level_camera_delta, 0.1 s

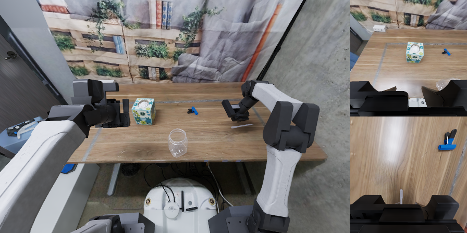R 355 554 513, -21 96 17, -21 -22 95, 45. L -233 398 348, -3 66 75, 100 0 4, 74. Camera 627, -1 72 69, 100 1 0

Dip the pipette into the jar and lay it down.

R500504498498500501501 L500500500
